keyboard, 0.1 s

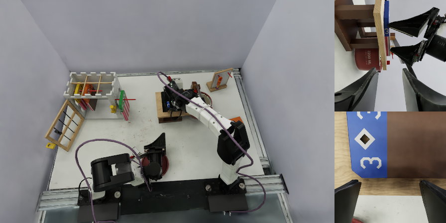R 38 837 496, -7 83 56, 99 1 11, 86. L -31 851 334, -6 0 100, 0 -100 0, 34. Camera 995, -1 87 49, 100 1 0

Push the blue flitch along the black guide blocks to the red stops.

R> a4 w2 e3
